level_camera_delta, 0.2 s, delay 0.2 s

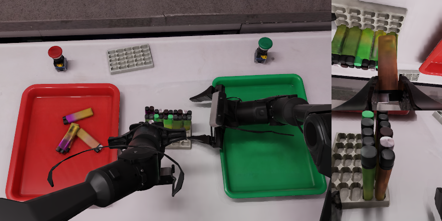R 69 844 381, -84 52 14, 9 -12 99, 100. L -37 745 312, 2 77 64, -99 9 -8, 22. Camera 871, 0 90 43, 100 0 0

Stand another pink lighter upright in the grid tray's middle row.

R502505498500499497501 L506486511511511521490
